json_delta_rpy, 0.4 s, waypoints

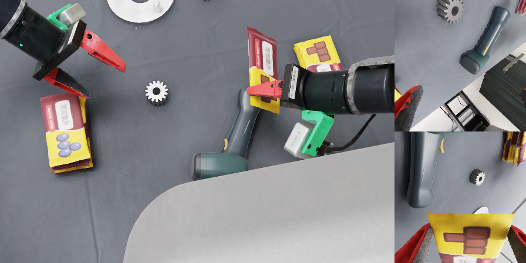R 366 -104 167, 36 58 -73, 18 72 67, 66. L 452 145 151, -43 -61 -67, 1 -74 67, 92. Camera 156 57 785, 27 -6 -96, -22 -98 0

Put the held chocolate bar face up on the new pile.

{"right": {"position": {"x": 30.7, "y": -117.9, "z": -46.8}, "rotation": {"roll": -33.3, "pitch": 6.3, "yaw": 8.9}, "grip": 0.26}, "left": {"position": {"x": 7.1, "y": 66.5, "z": -24.7}, "rotation": {"roll": 36.2, "pitch": -13.8, "yaw": -6.0}}}
